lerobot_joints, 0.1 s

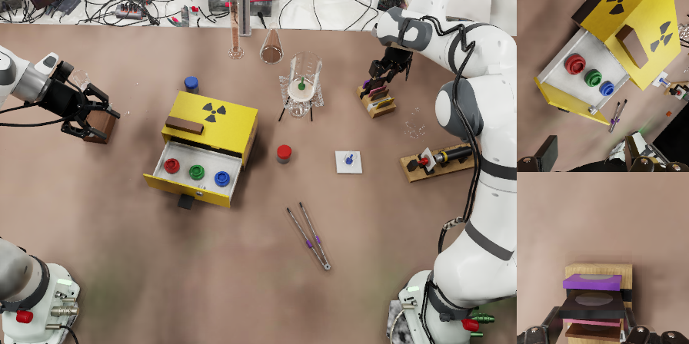R joints 10 42 -8 -88 18 125 -30, 689 -448 90, -7 14 -99, 37 -91 -16, 60. L joints -22 -17 19 -148 -49 114 -4, 371 341 272, -14 -75 -64, 54 -60 59, 65. Camera -198 -30 1184, 44 -1 -90, 2 -100 2
{"right_j1.pos": 9.9, "right_j2.pos": 41.6, "right_j3.pos": -7.8, "right_j4.pos": -87.6, "right_j5.pos": 17.6, "right_j6.pos": 125.3, "right_j7.pos": -29.9, "right_grip.pos": 68, "left_j1.pos": -21.6, "left_j2.pos": -16.6, "left_j3.pos": 19.2, "left_j4.pos": -148.1, "left_j5.pos": -48.9, "left_j6.pos": 114.0, "left_j7.pos": -4.0, "left_grip.pos": 73}

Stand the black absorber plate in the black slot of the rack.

{"right_j1.pos": 9.6, "right_j2.pos": 41.8, "right_j3.pos": -7.8, "right_j4.pos": -87.3, "right_j5.pos": 17.8, "right_j6.pos": 125.0, "right_j7.pos": -30.4, "right_grip.pos": 23, "left_j1.pos": -21.6, "left_j2.pos": -16.6, "left_j3.pos": 19.2, "left_j4.pos": -148.1, "left_j5.pos": -48.9, "left_j6.pos": 114.0, "left_j7.pos": -4.0, "left_grip.pos": 73}
